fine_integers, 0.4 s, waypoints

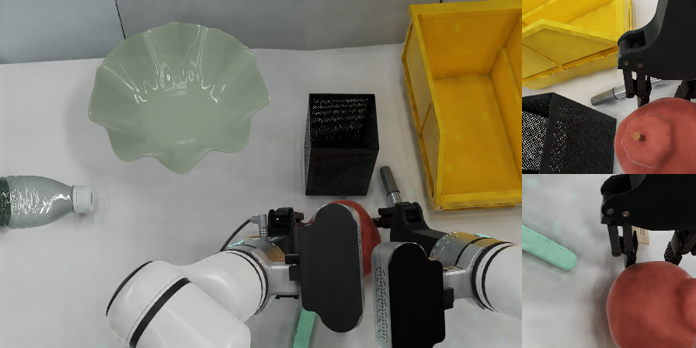R 420 -74 40, 54 29 -79, 82 1 57, 28. L 416 17 42, 50 -33 -80, -85 -2 -52, 27. Camera 105 76 760, 49 -3 -87, -5 -100 0
41992,-7367,3963,18599,20694,8935,2833,41646,1659,4169,-19418,20888,-9238,2652

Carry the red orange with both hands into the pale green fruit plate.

41884,-6790,10301,18563,20721,9130,2848,41806,1705,10357,-19040,20980,-9430,2585
